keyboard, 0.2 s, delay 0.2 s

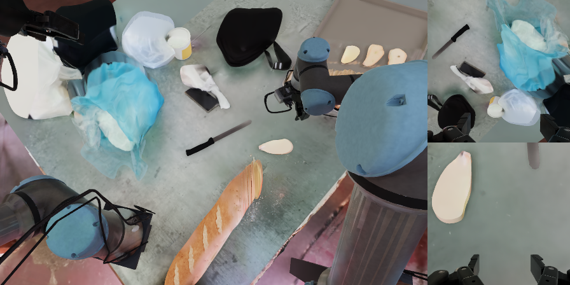R 204 828 457, 1 100 -1, -38 1 93, 69. L -358 353 399, 9 89 44, -98 0 20, 88. Camera 892, -11 92 38, 99 11 0

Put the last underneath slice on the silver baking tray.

R> a8 f2 s23 e3
